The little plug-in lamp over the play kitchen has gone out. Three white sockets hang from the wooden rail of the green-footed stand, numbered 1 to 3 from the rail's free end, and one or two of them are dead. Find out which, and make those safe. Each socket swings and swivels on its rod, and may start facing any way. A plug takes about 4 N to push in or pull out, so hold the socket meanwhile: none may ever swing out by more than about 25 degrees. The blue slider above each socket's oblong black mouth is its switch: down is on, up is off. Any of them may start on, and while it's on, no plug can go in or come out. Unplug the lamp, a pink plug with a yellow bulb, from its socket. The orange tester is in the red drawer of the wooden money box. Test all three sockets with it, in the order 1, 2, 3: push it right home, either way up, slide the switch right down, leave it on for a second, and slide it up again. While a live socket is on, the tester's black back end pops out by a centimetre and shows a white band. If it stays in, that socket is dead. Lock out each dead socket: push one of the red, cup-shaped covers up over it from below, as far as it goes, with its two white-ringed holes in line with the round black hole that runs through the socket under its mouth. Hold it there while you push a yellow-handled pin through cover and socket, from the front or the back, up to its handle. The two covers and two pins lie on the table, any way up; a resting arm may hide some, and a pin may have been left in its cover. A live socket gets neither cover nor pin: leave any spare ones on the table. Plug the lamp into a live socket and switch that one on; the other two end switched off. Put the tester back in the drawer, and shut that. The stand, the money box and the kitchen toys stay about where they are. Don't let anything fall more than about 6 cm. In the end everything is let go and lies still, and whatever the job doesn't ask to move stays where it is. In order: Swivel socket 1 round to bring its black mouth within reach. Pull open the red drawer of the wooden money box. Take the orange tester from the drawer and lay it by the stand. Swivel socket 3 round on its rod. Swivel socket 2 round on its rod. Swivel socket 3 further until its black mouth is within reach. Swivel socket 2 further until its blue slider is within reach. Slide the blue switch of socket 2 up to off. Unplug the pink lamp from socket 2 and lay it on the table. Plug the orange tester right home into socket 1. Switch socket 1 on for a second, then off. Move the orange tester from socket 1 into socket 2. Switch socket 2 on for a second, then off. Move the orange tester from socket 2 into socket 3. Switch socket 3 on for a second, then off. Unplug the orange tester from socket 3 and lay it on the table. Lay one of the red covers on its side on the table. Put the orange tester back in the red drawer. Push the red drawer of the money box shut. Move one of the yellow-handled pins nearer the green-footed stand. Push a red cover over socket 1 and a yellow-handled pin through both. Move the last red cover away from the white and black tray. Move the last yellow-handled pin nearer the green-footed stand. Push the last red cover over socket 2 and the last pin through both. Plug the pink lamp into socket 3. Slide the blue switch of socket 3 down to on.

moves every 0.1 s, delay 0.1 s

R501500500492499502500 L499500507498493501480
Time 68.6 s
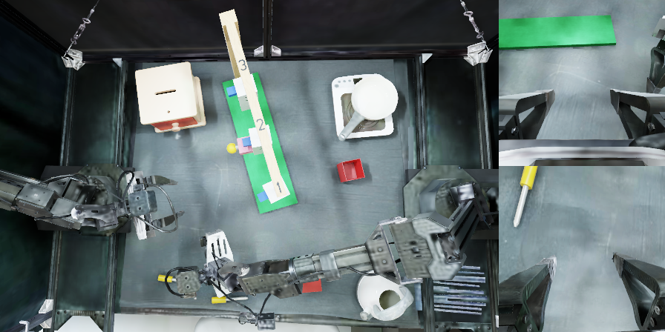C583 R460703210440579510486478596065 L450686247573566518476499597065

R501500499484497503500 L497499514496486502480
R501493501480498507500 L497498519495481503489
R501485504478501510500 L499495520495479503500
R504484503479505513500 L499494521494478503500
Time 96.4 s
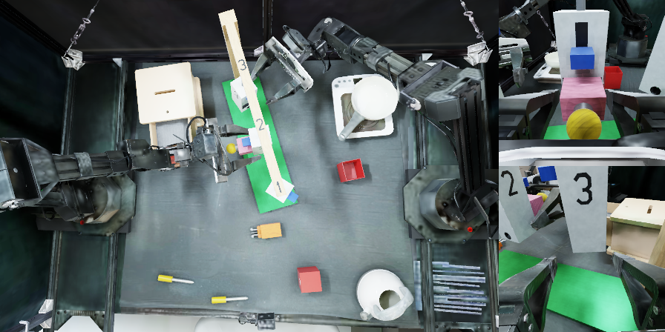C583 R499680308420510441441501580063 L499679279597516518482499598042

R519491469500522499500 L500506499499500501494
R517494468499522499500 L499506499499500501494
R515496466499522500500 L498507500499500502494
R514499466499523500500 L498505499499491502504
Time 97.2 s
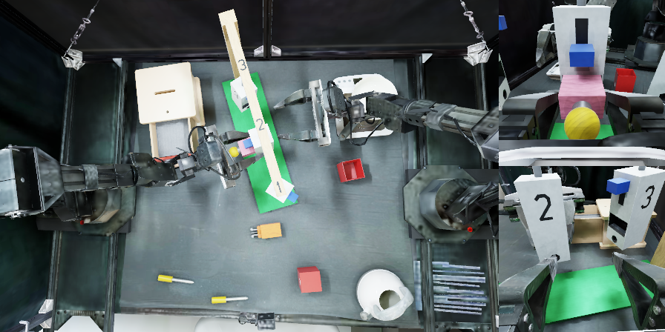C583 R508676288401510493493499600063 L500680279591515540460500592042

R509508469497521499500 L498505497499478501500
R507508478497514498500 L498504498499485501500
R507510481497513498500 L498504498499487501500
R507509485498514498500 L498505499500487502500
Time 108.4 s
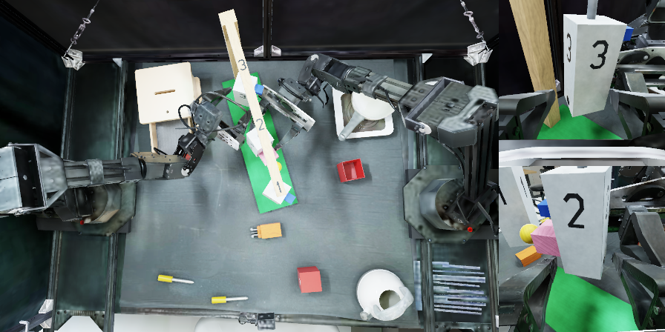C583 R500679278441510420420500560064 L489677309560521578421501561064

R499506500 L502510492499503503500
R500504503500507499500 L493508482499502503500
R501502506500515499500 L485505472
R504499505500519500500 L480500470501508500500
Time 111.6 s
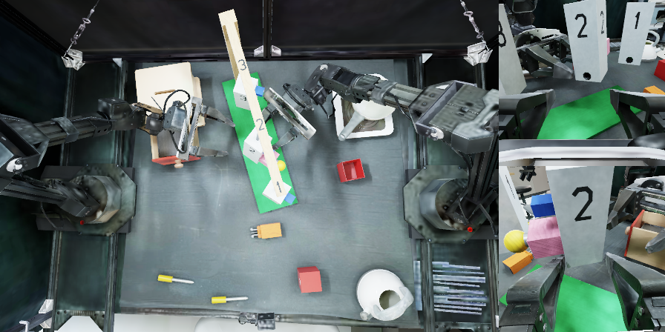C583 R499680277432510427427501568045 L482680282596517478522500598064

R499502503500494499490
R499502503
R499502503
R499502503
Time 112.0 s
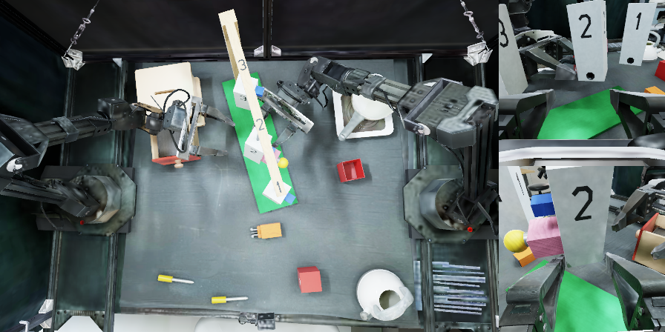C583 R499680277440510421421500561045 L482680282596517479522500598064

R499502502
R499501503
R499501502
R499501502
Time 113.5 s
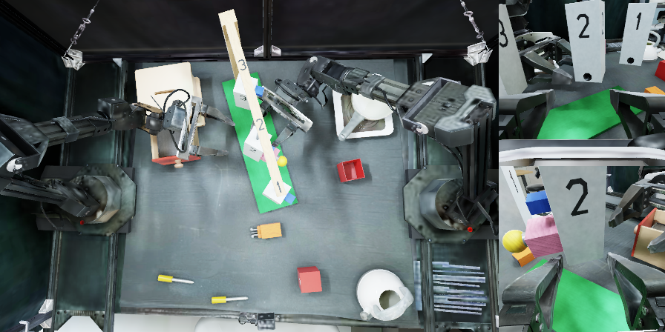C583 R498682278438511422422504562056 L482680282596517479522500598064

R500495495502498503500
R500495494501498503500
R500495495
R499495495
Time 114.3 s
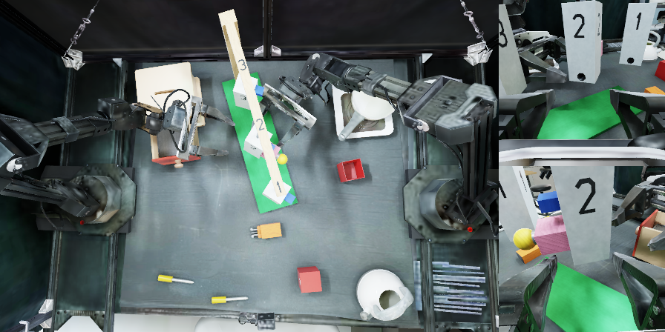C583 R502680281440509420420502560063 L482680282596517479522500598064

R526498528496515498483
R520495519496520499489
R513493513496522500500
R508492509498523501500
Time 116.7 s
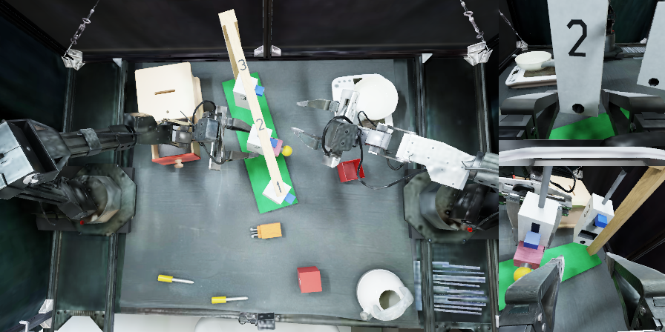C583 R516657287417542536520462590047 L500680279598517495505500600044

R499495482486502481500 L496501499500495501490
R498497483484499483500 L496501498
R497497484484497485500 L496501499
R496500491488498490500 L497500499
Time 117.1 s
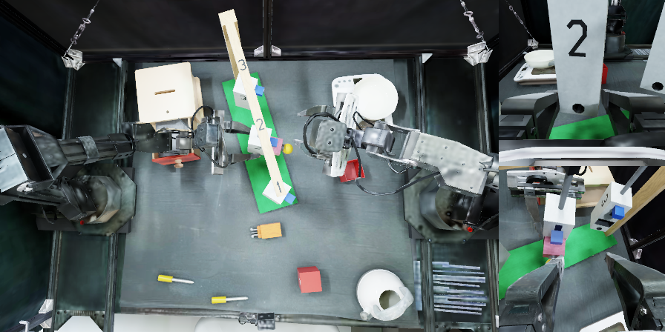C583 R517654281426561528514473595047 L500680279599517499501501600043

R495504494487497491500 L497501499
R494505495486495491500 L497501499
R495505498488496493500 L498501499
R494508501491497495500
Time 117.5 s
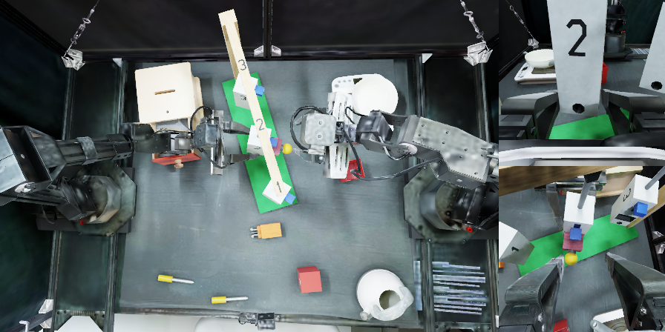C583 R516653276432572512505489599047 L499680279598517499501500600043

R493510503492498495500
R492512504492498494500
R492511505491498495500
R493511504493498496500
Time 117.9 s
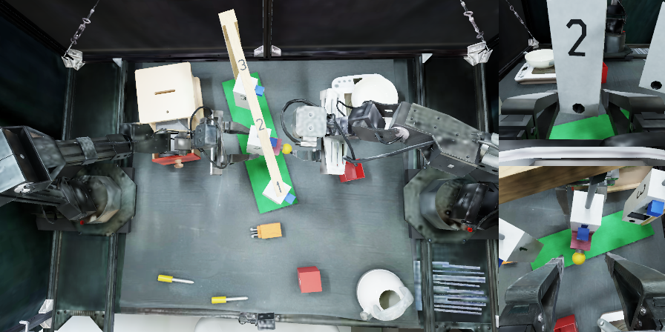C583 R514655275435576502500498600047 L499680279598517499501500600043

R496508506496500497500
R497507505498500498500
R497506505
R498506506
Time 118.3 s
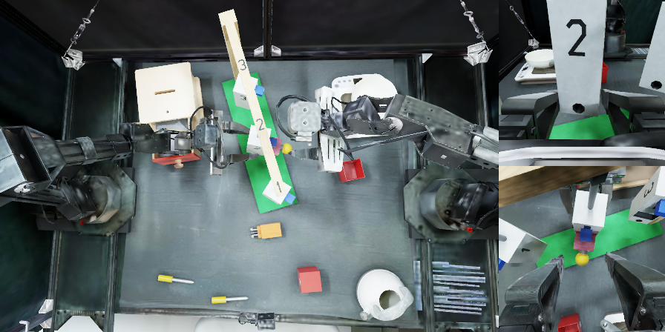C583 R514656275436577499500501600047 L499680279598517499501500600043

R498505505
R498505506
R498505504
R499502503
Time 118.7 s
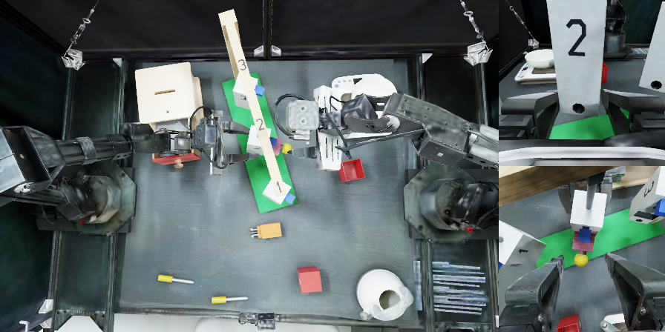C583 R513657276436577499500502600047 L499680279598517499501500600043

hold
hold
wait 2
R491510499500505503500
R482520498500511506500
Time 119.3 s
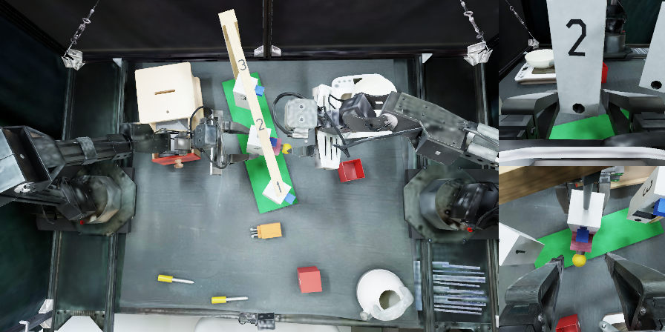C583 R512657277435576501502501600047 L499680279598517499501500600043

R478530495499513507500
R477534492499512507500
R486524494500508505500
R495513496500503502500
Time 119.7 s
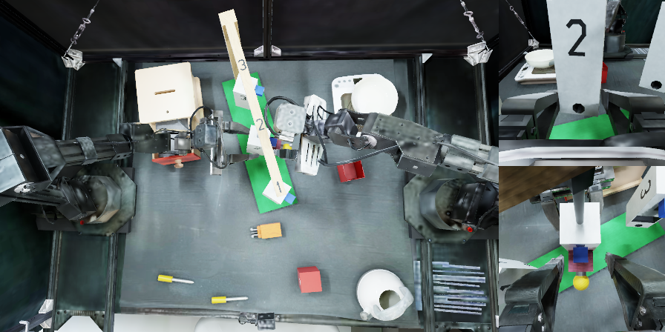C583 R504666277430570511518502598047 L499680279598517499501500600043

R501507496500500500464
R502506497500500499464
R502506497500500499477
R503506497500500498493
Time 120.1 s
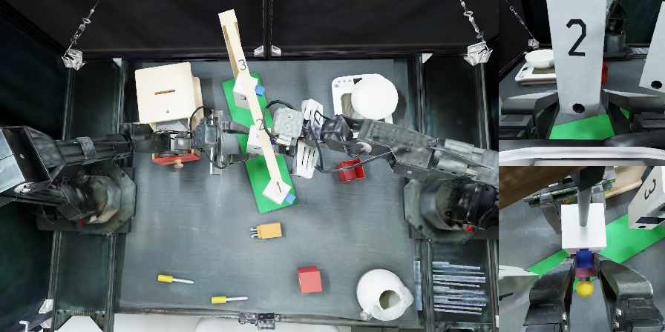C583 R504666277429570511518502598018 L499680279598517499501500600043

R502505498499500499493
R503505498499500499493
R502493499
R502483500500500501490
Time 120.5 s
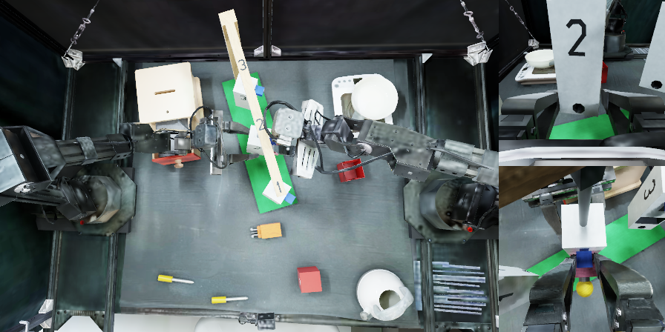C583 R504666277429569512518502598018 L499680279598517499501500600043

R501474500
R501465501501501503490
R500471501501501503490
R499479501501500503490
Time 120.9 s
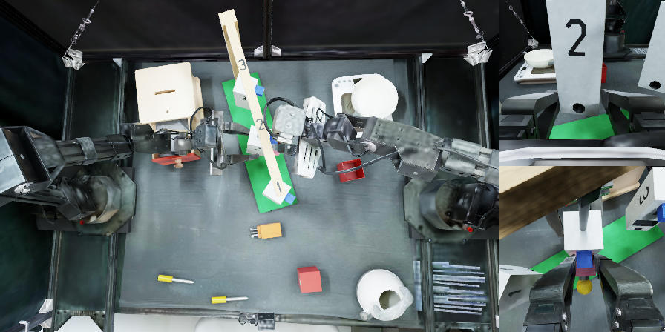C583 R504661276430570512519502598018 L499680278598517499501500600043

R499484501501500503490
R499484501501500503490
R499484501501500503539
R499484501501500503539
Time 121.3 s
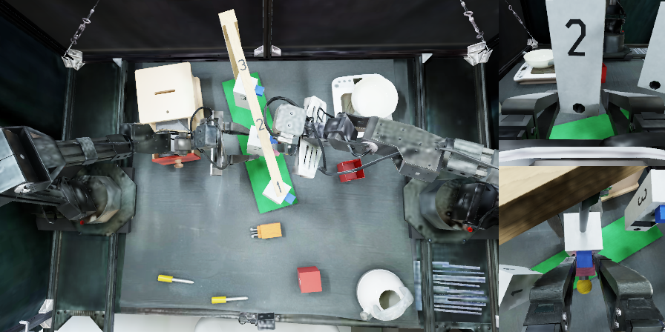C583 R505661276430570511518502598027 L499680278598517499501500600043

R498484502501500504529
R498489502501500503510
R498494503
R498497501
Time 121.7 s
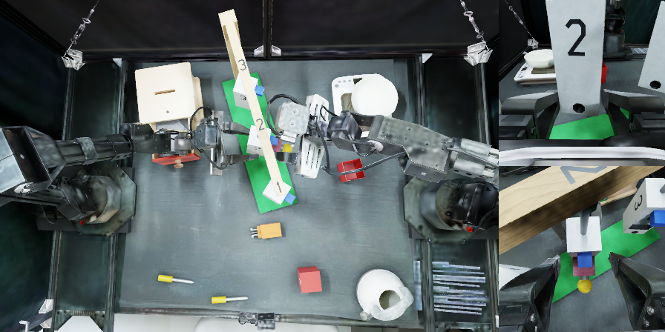C583 R504657276428568512519502598056 L499680278598517499501500600043

R499498500
hold
R500514500
R499528500500500499500
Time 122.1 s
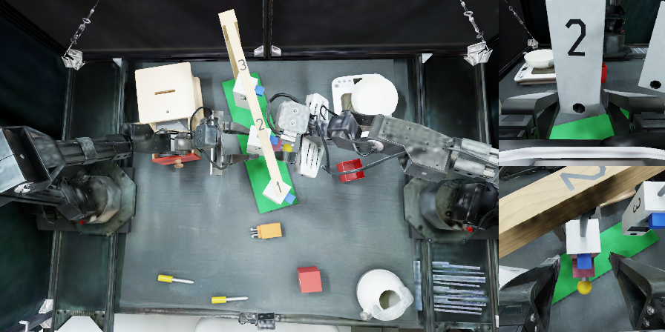C583 R504657277427567512518502598056 L499680278598517499501500600043

R501540498499500497500
R502541497498500496500
R502537496498500496500
R502527496498500497500
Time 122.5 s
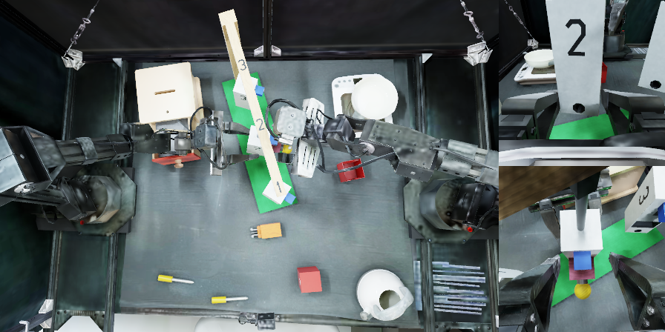C583 R504666277428568513519502598056 L499680278598517499501500600043

R502523496499499497500
R502523495499499497500
R503523495498499497500
R503521495498500497500
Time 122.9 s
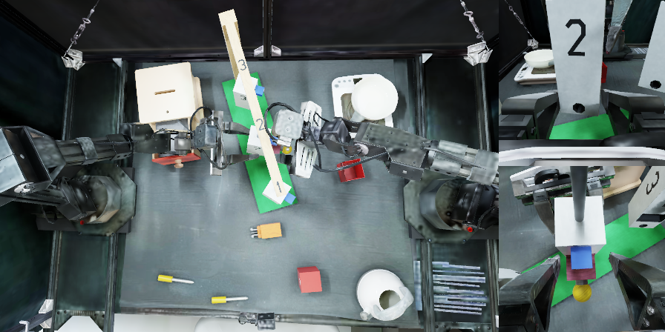C583 R503670277428568513519501598056 L499680278598517499501500600043

R503520495498500497500
R503520495499500497500
R502519495499499497500
R503519494499499497500
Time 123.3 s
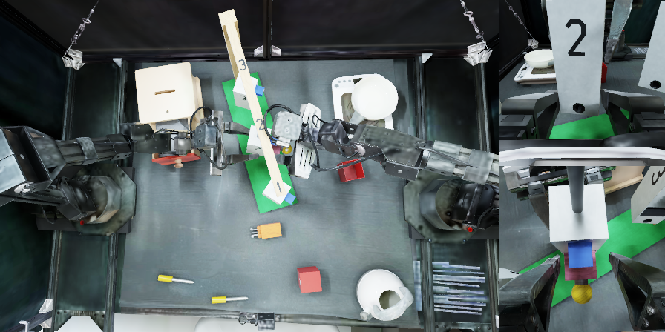C583 R503674278428569513519502598056 L499680278598517499501500600043

R503516494499499497500
R503513494498499497500
R503511494498499497500
R503511495499499497500
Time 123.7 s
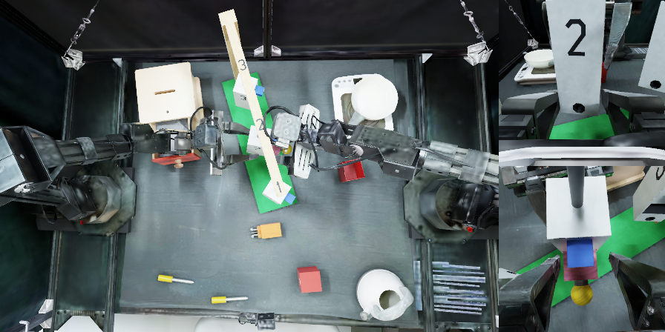C583 R503675277429569513519502598056 L499680278598517499501500600043

R503511494499499497470
R503509495499499498470
R502509495499499498482
R502508497500499498491 L500501498
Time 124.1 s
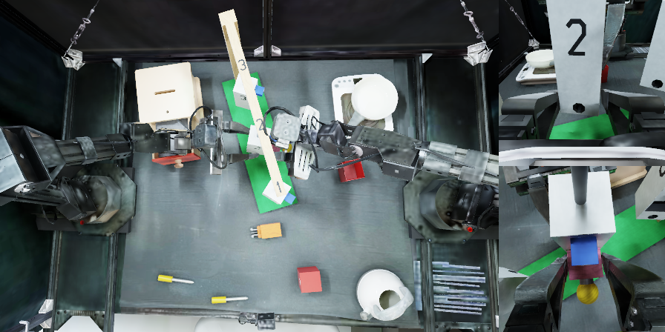C583 R503676277429569512519503598036 L499680279598517499501499600043

R502507497500499498491 L501500498
R502506497500499498491 L501500498
R502506497 L501500498
R502506497 L501500498
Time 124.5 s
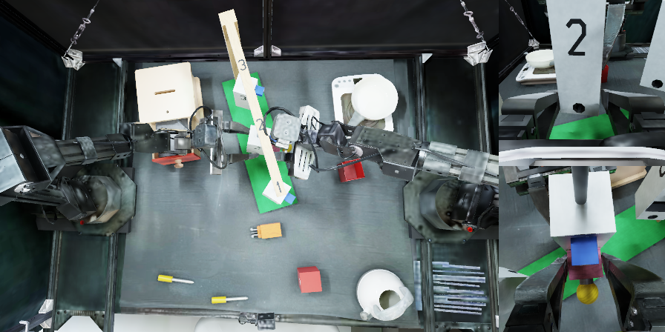C583 R503676277429569512519503598036 L499680279598517499501499600043

R502506497 L500501498
R502506497
R502506497
R501505498
R501505498
R502506497
R502506497
R501505498
R501505498
R502506497
R502506497
R501505498
R501505498
R502506497
R512505496
R522504494
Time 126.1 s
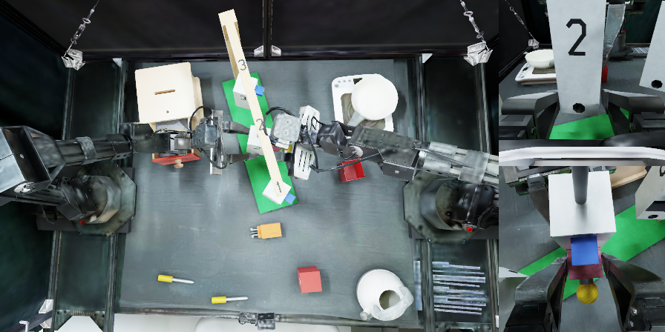C583 R504676276429569512519502598036 L499680278598517499501500600043

R530505494
R531502494
R528503508499500501490
R526508520500500501490
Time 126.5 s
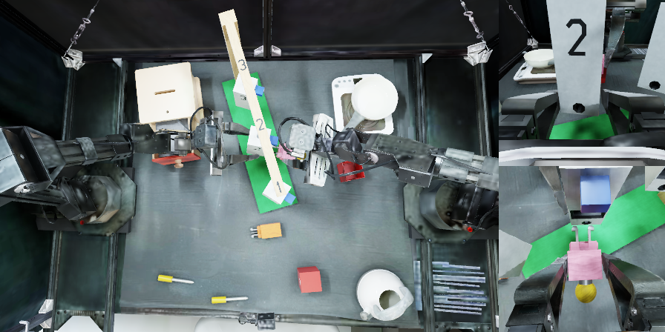C583 R514680273431572509515502599036 L499680278598517499501501600043

R521509524499502501490
R511510528498502500490
R503513532498500500490
R500517538499499499490
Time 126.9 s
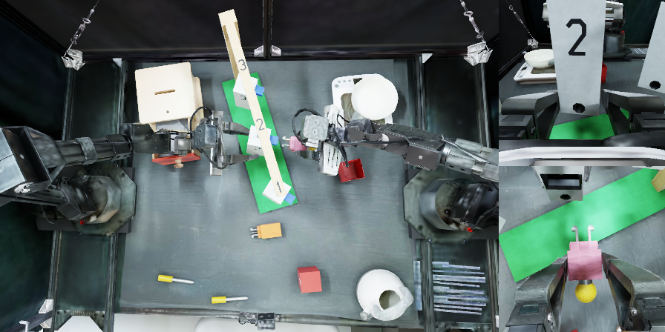C583 R520685280433574507512501599036 L499680278598517499501500600043

R498506530
R496506529499501501490 L500500500500500500522
R494509531500499501490 L500500500500500500522
R495514539500499500490 L500499500500500500515
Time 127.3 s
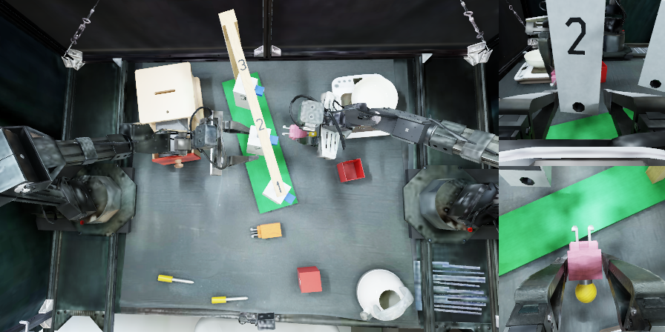C583 R521692289434575505509502600036 L499681278598518499501500600055

R497506531
R496507530500500501490
R495511532500498501490
R496515538500498500490 L501498500
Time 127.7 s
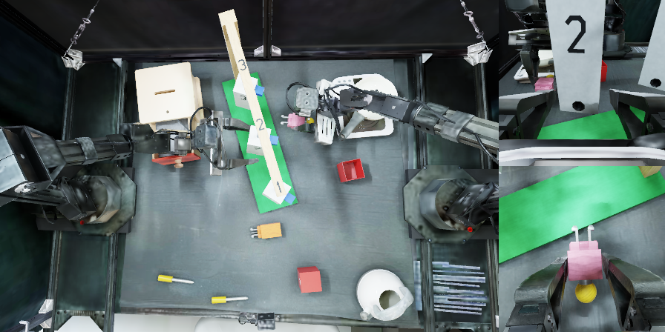C583 R520700299436577502505502600036 L499681278598518499501500600064

R498507531
R497511524 L486498496500503499500
R496519520501500502490 L472497491500506498500
R496520518501500501490 L469495491499507498500
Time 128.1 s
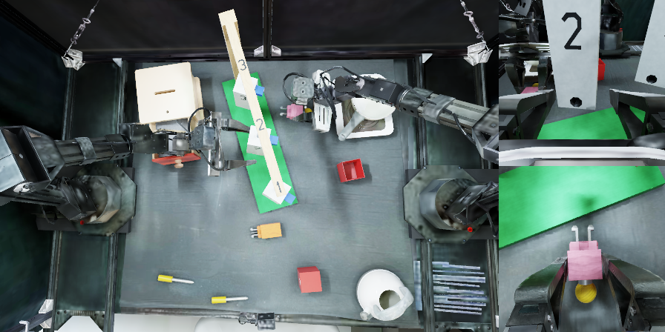C583 R520708306437578499502503600036 L495681277598518496505499600064

R497510516 L478494479499508498500
R497500512501502502490 L487493466499511498500
R497496509501502503490 L493493460499511498500
R498498508501502502490 L505496459499513498500
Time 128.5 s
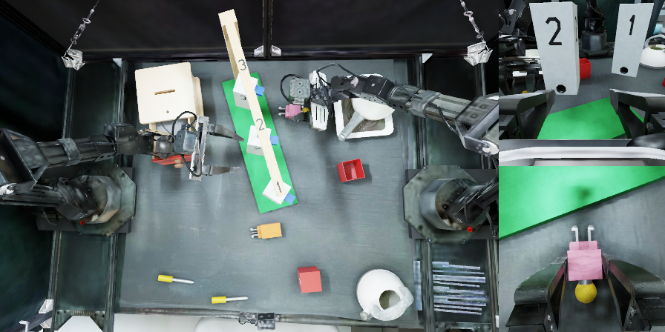C583 R520712308438578499502503600036 L489679271598516488513500599064

R499500507 L515500459499514498500
R500500507 L517502465499513498500
R500500507 L526501472499512498500
R501500507 L530501479499511498500
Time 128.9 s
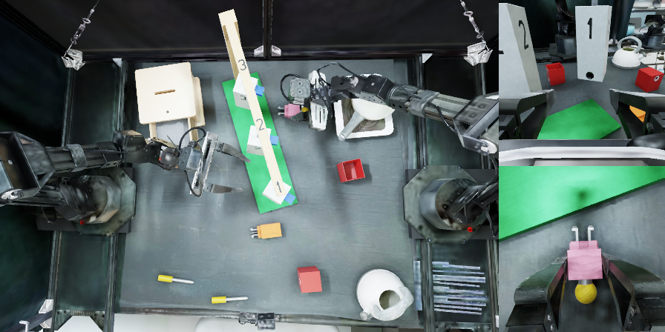C583 R519712308437577500502502600036 L492680258595514473527500596064

R501499507 L530501483499509498500
R501499507 L525500485499506498500
R501499507 L522498488499503499500
R501499507 L516498491
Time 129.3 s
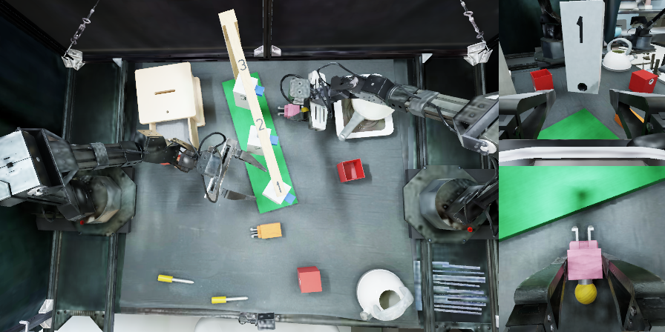C583 R519712308437577500502502600036 L501681254593513465535499593064

R501499507 L514498493
R501499507 L513498494
R501499507 L513497493
R501499507 L512498494
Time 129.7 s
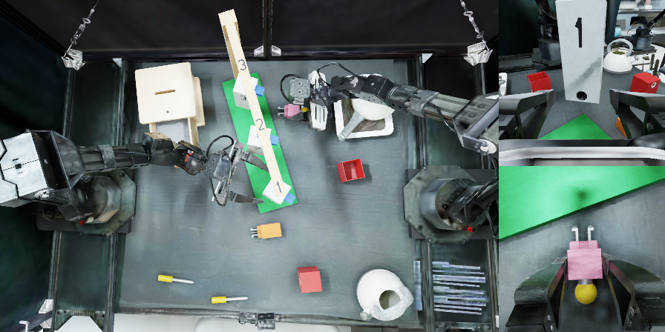C583 R519712308437577500502502600036 L506681252593513465536500593064

R501499507 L509498495
R501499507 L506498496
R501499507 L504498496
R501499507 L503498496499501499469
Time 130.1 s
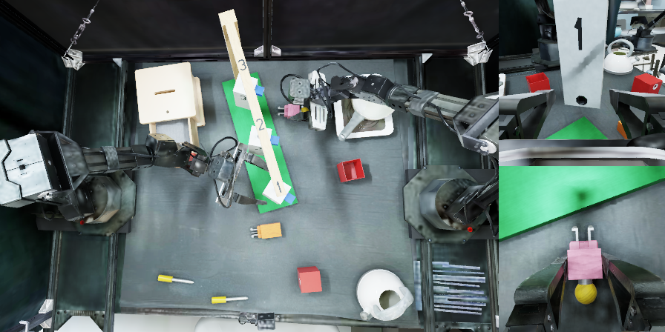C583 R519712308437577500502502600036 L507681251593513465536500593064

R501499507 L503497496500501499469
R501499507 L503497498500501499481
R501499507 L502498498500501499490
R501499507 L502497498500501499490
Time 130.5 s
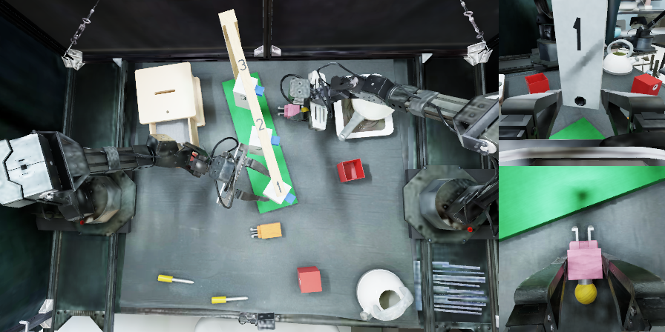C583 R519712308437577500502502600036 L508681251592513464536500593043

R500498507 L501498499500500499490
R501498507 L500499498500492499490
R501499507 L500500499500484499490
R501499507 L498500499499479500490
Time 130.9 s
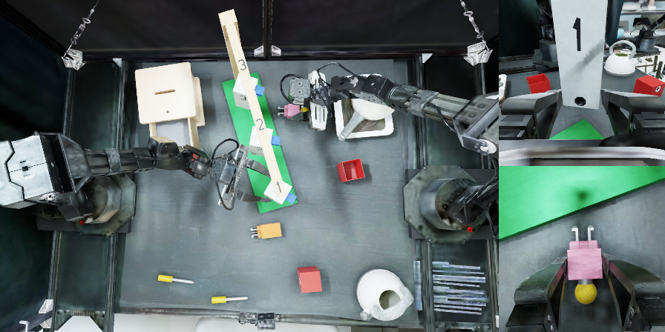C583 R519712308437577500502502600036 L509681250595512472529500596043

R501499507 L497499500500478501490
R501499507 L496500500500477501490
R501499507 L496499500500477501490
R501499507 L495499499500477500490
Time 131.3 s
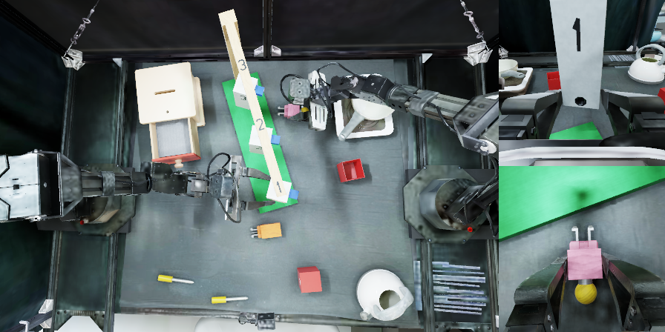C583 R519712308437577500502502600036 L509681250599512495505500600043

R501499507 L495500499500478500490
R501499507 L495500499500486500490
R500498507 L497499499500494500490
R501499507 L498499501
